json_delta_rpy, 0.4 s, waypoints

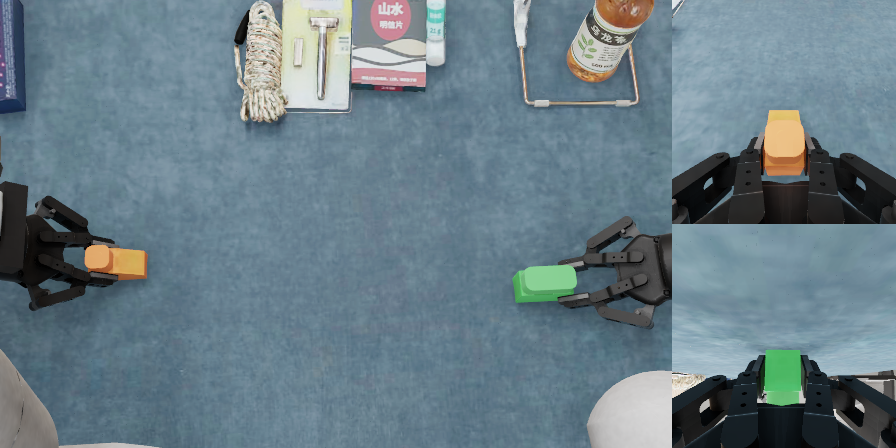R 276 -252 21, -8 86 -50, -100 -8 1, 29. L 286 315 30, 5 -72 -70, -100 -8 0, 29. Camera 24 27 1001, 31 1 -95, 2 -100 0

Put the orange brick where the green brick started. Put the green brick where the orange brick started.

{"right": {"position": {"x": 0.0, "y": 0.4, "z": 0.4}, "rotation": {"roll": -0.4, "pitch": 0.0, "yaw": 0.0}, "grip": 0.81}, "left": {"position": {"x": 1.0, "y": 0.2, "z": 0.0}, "rotation": {"roll": 0.0, "pitch": -0.1, "yaw": 0.0}, "grip": 0.81}}
